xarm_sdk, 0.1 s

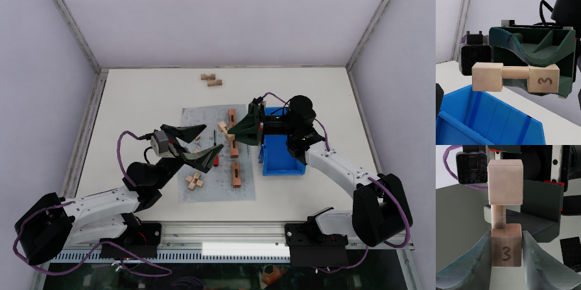R 213 -26 309, 2 100 0, -29 0 -96, 19. L 199 35 313, 55 -68 48, -83 -50 25, 87. Camera -173 1 948, 48 2 -88, 1 -100 -2
right.set_servo_cartesian([212.7, -25.5, 308.7, -90.1, 17.0, -1.1])
right.set_gripper_position(182)
left.set_servo_cartesian([199.1, 34.8, 313.3, 27.1, -57.0, 98.0])
left.set_gripper_position(846)

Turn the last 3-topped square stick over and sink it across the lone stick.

right.set_servo_cartesian([212.7, -25.5, 308.7, -90.1, 17.1, -1.1])
right.set_gripper_position(0)
left.set_servo_cartesian([205.0, 18.1, 311.6, 27.3, -56.5, 96.4])
left.set_gripper_position(850)
